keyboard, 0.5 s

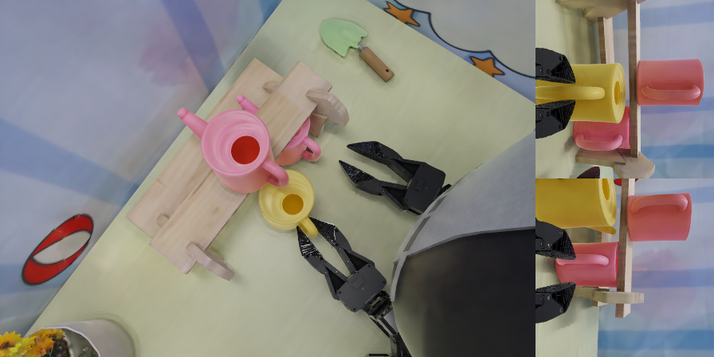R 148 681 165, -87 12 48, 48 -1 88, 29. L 70 701 37, -64 10 76, 76 0 65, 20. Camera 764, 0 98 18, 100 0 0

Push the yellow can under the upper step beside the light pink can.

L> a33 r1 w32 q6 x1
